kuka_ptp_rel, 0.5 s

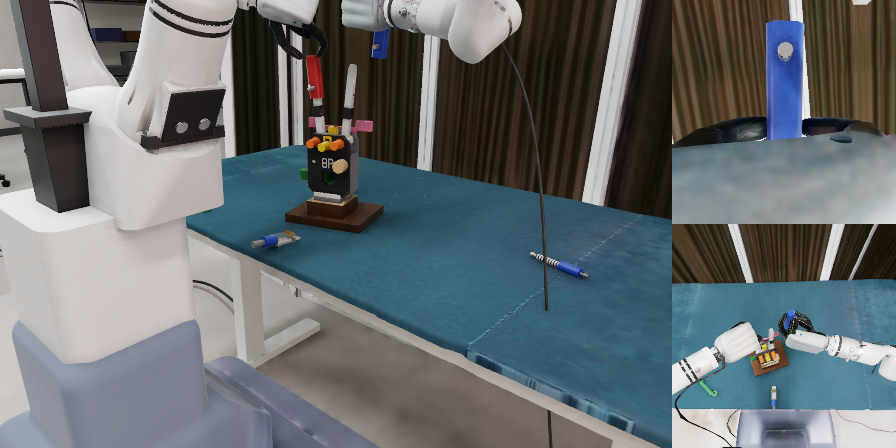R joints 66 -61 3 -79 -111 77 -61, 480 -49 401, 91 31 -27, -29 95 10, 23, tips -9 99 118, -26 118 148, -24 69 86, -40 74 73, -55 78 62. L joints -82 -33 3 -118 75 40 36, 433 95 335, 51 7 -86, 30 -95 11, 33, tips -12 93 122, 3 124 151, 10 72 83, 28 75 80, 45 79 71. Camera -314 -648 377, 70 63 -35, 67 -74 0

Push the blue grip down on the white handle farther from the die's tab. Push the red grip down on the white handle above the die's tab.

R: PTP_REL {A1 1.15, A2 -0.62, A3 0.64, A4 -1.65, A5 1.20, A6 -2.01, A7 -1.79}
R: GRIP(0.0)
L: PTP_REL {A1 5.65, A2 5.95, A3 2.59, A4 -0.16, A5 13.27, A6 4.19, A7 -9.14}
L: GRIP(40.4)
